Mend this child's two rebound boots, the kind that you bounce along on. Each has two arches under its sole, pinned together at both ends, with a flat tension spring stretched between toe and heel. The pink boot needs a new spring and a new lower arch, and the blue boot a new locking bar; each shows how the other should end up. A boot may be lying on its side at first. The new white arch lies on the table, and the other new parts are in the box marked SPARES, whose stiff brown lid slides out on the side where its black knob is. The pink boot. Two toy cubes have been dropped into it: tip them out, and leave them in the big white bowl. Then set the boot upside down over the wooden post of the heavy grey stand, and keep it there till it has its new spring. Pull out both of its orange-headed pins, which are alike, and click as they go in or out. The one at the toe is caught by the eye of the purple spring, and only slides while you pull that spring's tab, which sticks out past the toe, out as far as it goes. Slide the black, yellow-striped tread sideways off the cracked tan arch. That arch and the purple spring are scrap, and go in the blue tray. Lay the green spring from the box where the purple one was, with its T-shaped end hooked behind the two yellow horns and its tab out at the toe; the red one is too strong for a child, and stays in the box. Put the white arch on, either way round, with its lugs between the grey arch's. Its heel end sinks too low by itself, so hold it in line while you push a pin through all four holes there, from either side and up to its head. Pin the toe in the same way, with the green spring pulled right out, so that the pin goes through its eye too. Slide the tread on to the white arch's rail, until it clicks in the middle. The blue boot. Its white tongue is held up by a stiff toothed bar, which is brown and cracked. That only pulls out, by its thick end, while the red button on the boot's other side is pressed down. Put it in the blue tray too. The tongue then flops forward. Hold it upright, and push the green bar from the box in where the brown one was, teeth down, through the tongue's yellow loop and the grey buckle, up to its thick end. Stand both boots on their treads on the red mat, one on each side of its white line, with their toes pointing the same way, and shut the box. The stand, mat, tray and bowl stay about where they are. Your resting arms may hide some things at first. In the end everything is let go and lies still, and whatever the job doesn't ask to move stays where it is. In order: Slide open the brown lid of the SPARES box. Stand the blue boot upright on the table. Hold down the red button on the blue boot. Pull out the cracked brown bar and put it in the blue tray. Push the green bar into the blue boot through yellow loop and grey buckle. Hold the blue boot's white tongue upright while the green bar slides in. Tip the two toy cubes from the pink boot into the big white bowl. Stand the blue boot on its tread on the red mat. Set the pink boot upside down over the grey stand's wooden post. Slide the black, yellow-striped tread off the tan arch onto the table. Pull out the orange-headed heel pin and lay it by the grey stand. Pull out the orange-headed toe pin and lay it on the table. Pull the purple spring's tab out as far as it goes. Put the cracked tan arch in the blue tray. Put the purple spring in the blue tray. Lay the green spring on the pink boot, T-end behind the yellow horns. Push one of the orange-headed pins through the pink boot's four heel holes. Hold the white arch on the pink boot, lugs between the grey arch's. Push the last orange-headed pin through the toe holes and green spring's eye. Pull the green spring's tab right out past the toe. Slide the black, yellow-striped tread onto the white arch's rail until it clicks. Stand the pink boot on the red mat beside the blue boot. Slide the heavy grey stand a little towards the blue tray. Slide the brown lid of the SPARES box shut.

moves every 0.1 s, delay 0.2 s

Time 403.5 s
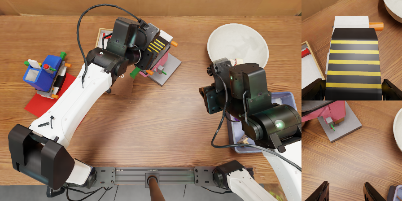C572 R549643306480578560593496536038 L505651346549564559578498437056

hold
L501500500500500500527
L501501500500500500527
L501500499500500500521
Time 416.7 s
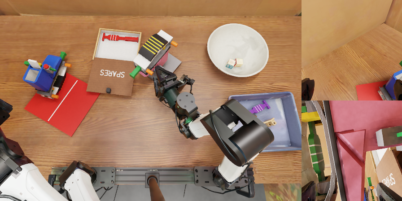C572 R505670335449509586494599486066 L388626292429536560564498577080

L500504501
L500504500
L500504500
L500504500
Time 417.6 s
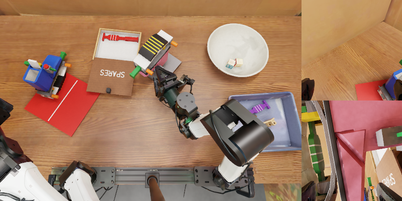C572 R505670335449509586494599486066 L388627292429536561565498576080

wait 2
R498501503
R497501505500501499500
R494502510
R493501513
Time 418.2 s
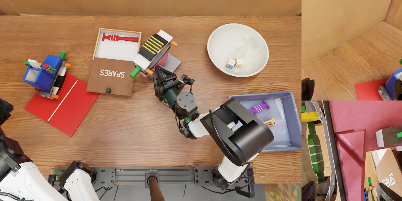C572 R505671335449510586494599485066 L388628292430537561565498576080

R495501510
R496501508
R496501508
R496501509
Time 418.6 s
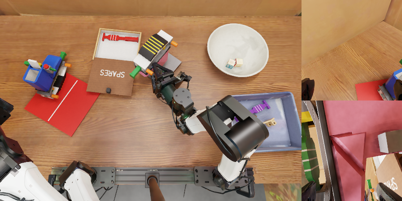C572 R503671339450510586494599485066 L388628292430537561565498576080

R496501509
R496500506
R495500506
R494499505
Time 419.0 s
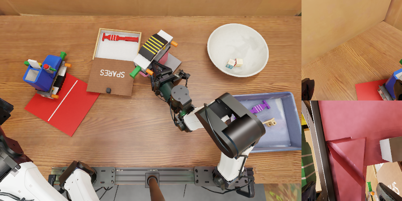C572 R502672341450510586494599485066 L388628292430537561565498576080

R493498505
R494498503
R495498501
R496498499
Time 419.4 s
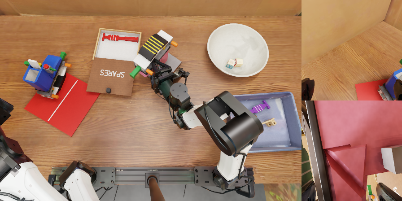C572 R502672344452511587494599485066 L388628292430537561565498576080

R496498499
R496498499
R496498499
R496498499
R496498499
R497498499
R497499499
R497499498
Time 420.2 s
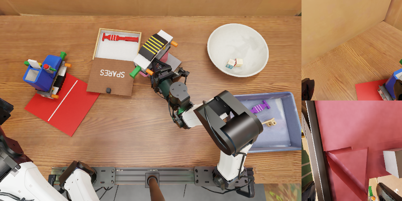C572 R502672345452510587494599485066 L388628292430537561565498576080

R497499498
R498499498
R498500498
R498499499
R498499498
R498499499
R498500499
R498500499
R498500499
R498500499
R498500499
R498500499
R498500499
R498500499
R498500499501499500460
R498500499501499500460
R498502498500499500460
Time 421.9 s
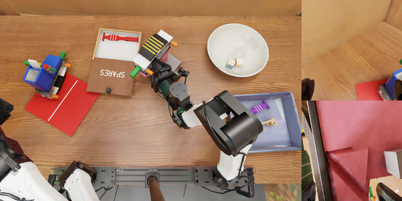C572 R501672345452510587494599486056 L388628292430537561565498576080

R498502498500499500460
R499502499500499500460
R497477501507500501490
R495452504515500503490
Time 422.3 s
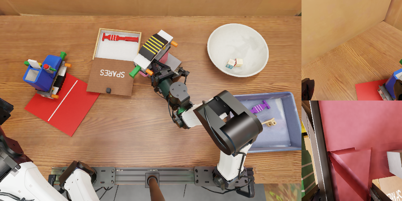C572 R501671345452509587494599486046 L388628292430537561565498576080

R496446503516500504490
R497439503517500504490
R497436503517500504490
R497432502517500505490
R497425502518500505490
R497425502518500505490
R498426502519500506490
R498426502519500507490
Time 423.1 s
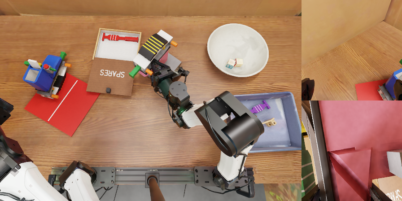C572 R501671345452511587496599485046 L388628292430537561565498576080

R498426502519500507490
R498426502519500507490
R498426502519500507490
R498427502519500507490
R499422501519500507490
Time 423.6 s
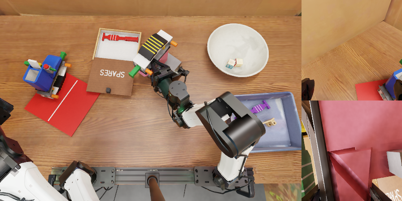C572 R501671345452512587496599485046 L388628292430537561565498576080

R499424501519500507490
R501424501516501507490
R503434502511501507490
R504428501511501508490
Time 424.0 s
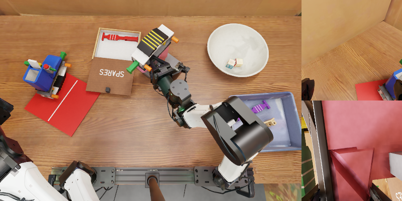C572 R500662344451506587497600492046 L388628292430537561565498576080

R506427501510501509490
R507439503505501509490
R511475502495502504490
R511509505486502500490
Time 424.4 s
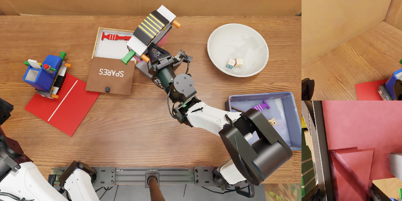C572 R498636343450486585492599511046 L388628292430537561565498576080

R510519508483502499490
R509524509483502501490
R509523510485503502490
R509526510486503503490
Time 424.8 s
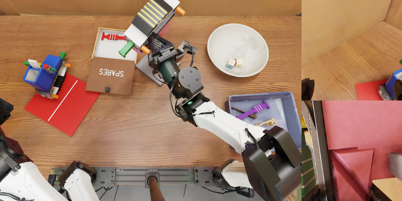C572 R498626342449487585494599512046 L388628292430537561565498576080

R509532510485503503490
R509533510486503503490
R510532510486503503490
R510531510486503503490
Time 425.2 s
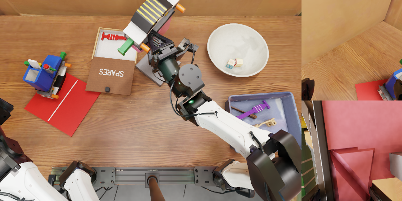C572 R498624342449488585495599511046 L388628292430537561565498576080

R510531510486503503490
R510527509488503504490
R508521507491503505490
R507521506492502504490
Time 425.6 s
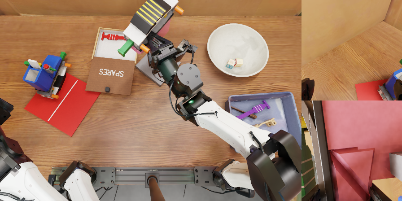C572 R498626343449492585495600507046 L388628292430537561565498576080

R506520505493502502490
R504520504494502500490
R502518502495501499490
R500514501497501498490
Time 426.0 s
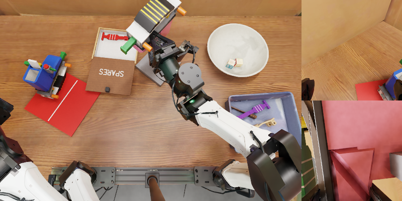C572 R499627344450493586490599503046 L388628292430537561565498576080

R500508501
R500502500
hold
hold
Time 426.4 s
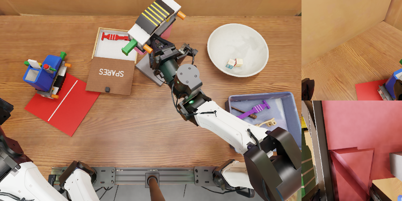C572 R500631344451496587491600499046 L388628292430537561565498576080

hold
R500485498503499501490
R500471497505499502490
R492464492508496500490
R485454486511493499490
R481463486515492496490
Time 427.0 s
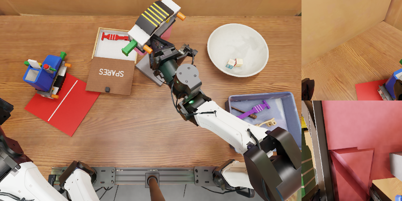C572 R500633344451499587493600497046 L388628292430537561565498576080

R479476486517492493490
R476493486517491490490
R474503487518492487490
R472513486519492484490
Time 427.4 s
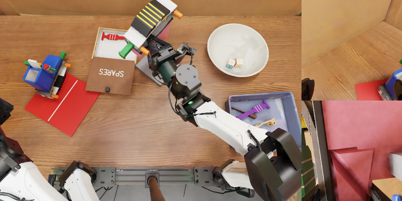C572 R497630342448494585498600506046 L388628292430537561565498576080

R471514484520492482490
R471510482522492482490
R471502482524492483490
R470498483525493484490
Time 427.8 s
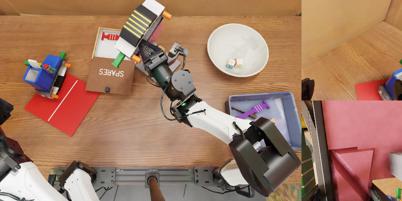C572 R491633340443486581511597524046 L388628292430537561565498576080

R470496484526494484490
R469493484526494485490
R469493484527494486490
R468491484528495487490
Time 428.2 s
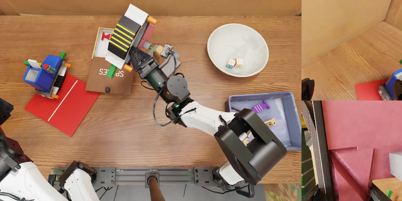C572 R485637337436480574525586545046 L388628292430537561565498576080

R468490484528495487490
R469491484528495487490
R470491483528496488490
R470492483528496488490
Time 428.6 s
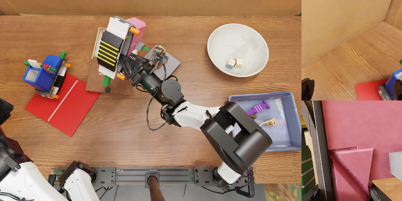C572 R479641334430476567536569563046 L388628292430537561565498576080

R470493483528496489490
R472493485526496490490
R477491487521497493490
R480489488519497495490
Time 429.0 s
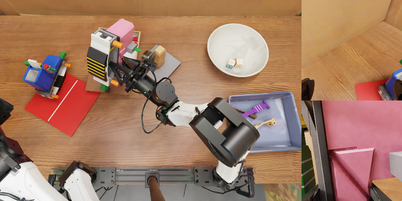C572 R472645332423473558544544579046 L388628292430537561565498576080

R481487489517497497490
R482487491515497498490
R483489491513497499490
R484489491513497499490
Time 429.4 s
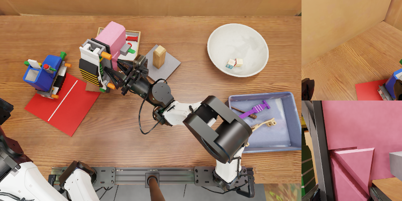C572 R469647330421472554546530584046 L388628292430537561565498576080

R484486492516498498490
R485483494519499497490
R487482494516499499490
R490483495511498501490
